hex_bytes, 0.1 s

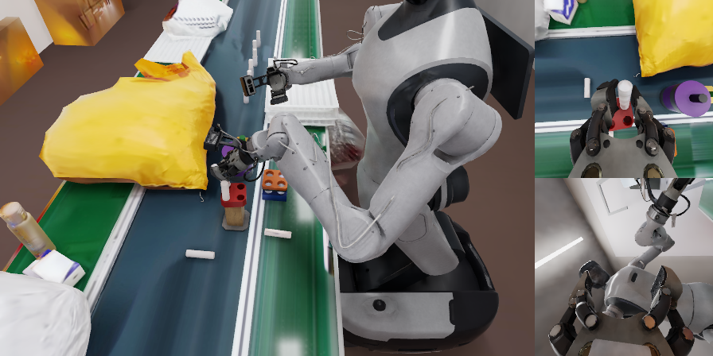R 22 573 946, -12 -40 -91, 25 87 -41, 106. L -144 703 697, -76 64 12, 14 -2 99, 20. Camera 919, 0 73 69, 100 0 0

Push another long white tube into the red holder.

8008008008008008001E37EE8098177F97F97F5FFF
